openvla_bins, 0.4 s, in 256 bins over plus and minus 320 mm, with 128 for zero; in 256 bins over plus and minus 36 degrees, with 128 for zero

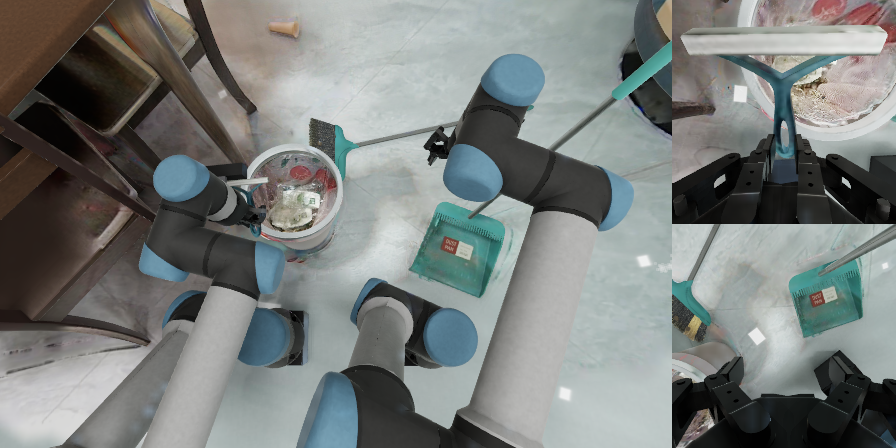R 240 -105 746, 1 31 95, 74 64 -21, 85. L -200 -6 829, 16 24 96, 99 -7 -15, 19. Camera 1139, -1 -31 -95

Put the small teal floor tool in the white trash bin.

128 128 128 128 128 128 255 153 118 130 129 144 121 0
